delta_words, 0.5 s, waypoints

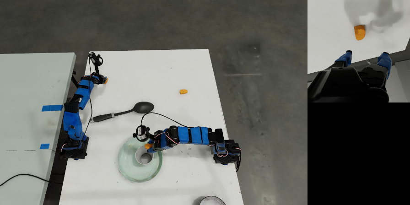R -16 710 179, -51 86 0, 0 1 100, 23. L -280 771 570, 14 75 65, -93 -13 35, 55. Camera 844, 0 88 47, 100 1 0

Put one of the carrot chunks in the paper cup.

R left 15 down 25 near 23 ccw 4 close 23 L left 4 down 1 away 1 close 1
